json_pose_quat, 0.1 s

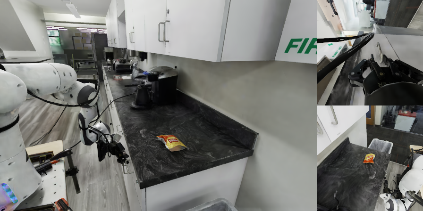R 424 144 86, 21 -98 -2, -2 1 -100, 39. Camera 181 -557 707, 51 78 -36, 84 -54 2
{"arm": {"position": [0.424, 0.144, 0.086], "rotation": [0.068, -0.083, 0.708, -0.698], "gripper": 0.039}}

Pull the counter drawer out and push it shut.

{"arm": {"position": [0.415, 0.139, 0.072], "rotation": [0.034, -0.085, 0.711, -0.697], "gripper": 0.000}}
